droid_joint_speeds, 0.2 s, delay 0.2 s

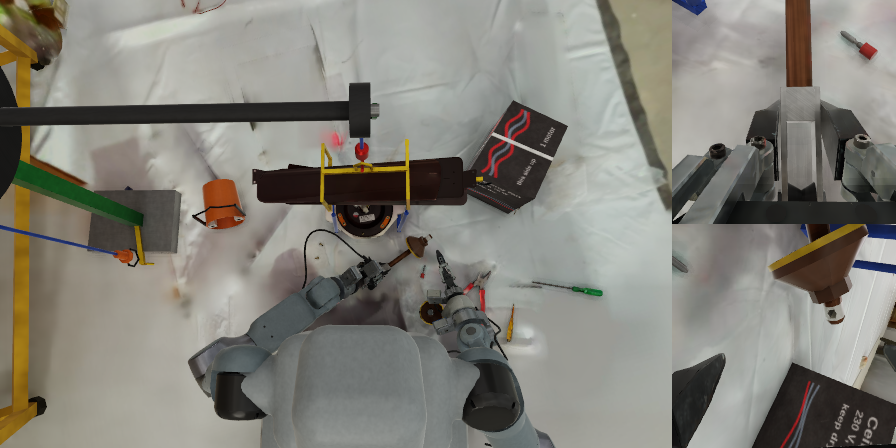R joints -103 64 20 93 -84 -1 12, 296 -243 115, 84 21 -50, 43 30 85, 101. L joints 66 -63 23 -87 -14 18 9, 273 -75 63, 33 -65 -69, -84 -54 11, 23. Camera 127 -7 1591, 19 7 -98, 1 -100 -6

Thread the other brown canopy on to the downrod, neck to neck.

[-0.18, -0.09, 0.09, 0.31, 0.42, 0.08, -0.54, 0.00, -0.12, 0.39, 0.05, -0.01, 0.05, -0.32, 0.42, 1.00]
